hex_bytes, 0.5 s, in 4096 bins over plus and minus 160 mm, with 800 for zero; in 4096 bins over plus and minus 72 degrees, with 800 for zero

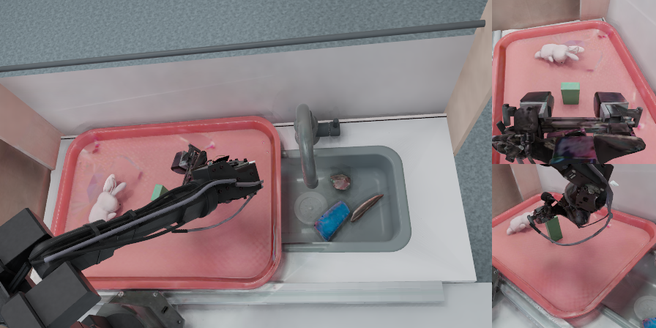R -232 604 236, -79 58 20, 24 0 97, 45. Camera 711, -18 90 39, 98 20 0

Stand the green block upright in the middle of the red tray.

86F7FC7677E179B80F000
